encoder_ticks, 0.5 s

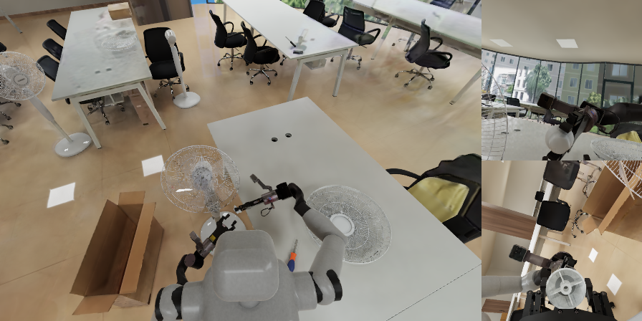R joints 47 34 -55 -70 80 63 55, 409 3 195, -21 96 -16, 35 -8 -93, 50. L joints 20 24 17 -102 -36 -22 -36, 364 47 177, 61 -73 29, -79 -59 18, 48. Camera -107 5 1189, 65 -3 -76, -9 -100 -3
2583,2432,1417,1251,2956,2760,2668,50,2271,2325,2237,890,1641,1793,1636,48

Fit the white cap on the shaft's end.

2583,2432,1417,1252,2956,2760,2668,38,2193,2280,2269,916,1673,1837,1673,22
